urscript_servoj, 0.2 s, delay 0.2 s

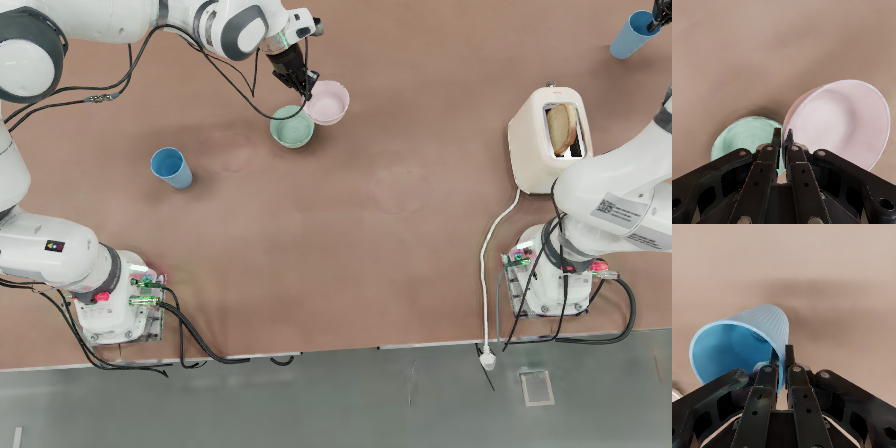R joints -27 32 -11 -94 16 120 -43, 556 -881 134, -1 16 -99, 1 -99 -16, 4. L joints -14 31 -34 -110 -2 141 -11, 422 39 120, -17 -27 -95, -47 -82 32, 3. Camera -220 -9 1079, 29 -1 -96, -6 -100 -1
servoj([-0.4661, 0.5638, -0.1836, -1.6450, 0.2730, 2.0963, -0.7528]) # right
rq_move(244) # right
servoj([-0.2459, 0.5493, -0.5881, -1.9177, -0.0327, 2.4673, -0.1843]) # left
rq_move(246) # left

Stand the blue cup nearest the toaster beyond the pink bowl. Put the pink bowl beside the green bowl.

rq_move(254) # right
servoj([-0.4308, 0.6992, -0.5073, -1.7347, 0.0547, 2.4752, -0.3278]) # left
rq_move(254) # left
